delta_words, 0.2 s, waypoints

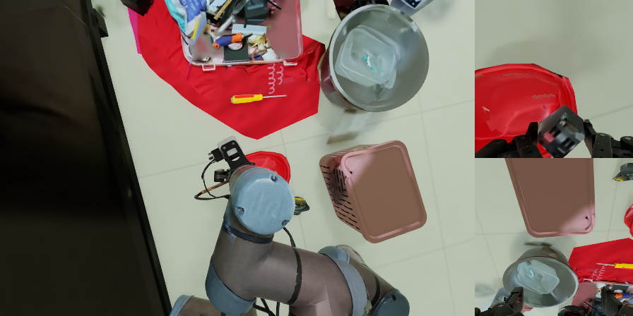R 457 241 -62, -6 87 49, -99 3 -17, 87. L 50 527 -66, 0 100 0, -100 0 6, 55. Camera 654, 8 100 -4, 100 -8 0

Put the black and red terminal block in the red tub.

R right 0 L right 69 up 3 near 14 ccw 4 close 40
